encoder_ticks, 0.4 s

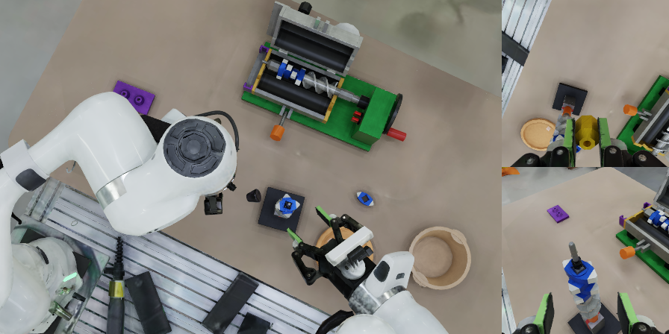R joints 48 -37 -2 -159 89 164 -91, 340 -67 231, 36 79 -49, 88 -47 -11, 60. L joints -16 -22 -21 -115 -8 95 -155, 337 112 315, 0 0 -100, 86 51 0, 23. Camera 275 16 1325, 10 5 -99, 44 -90 0
2596,1629,2031,243,3058,3917,1008,60,1869,1798,1812,737,1960,3134,282,23

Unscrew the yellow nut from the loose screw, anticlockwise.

2458,1609,2208,241,2753,3919,1455,60,1892,1710,1861,670,1953,3108,320,0
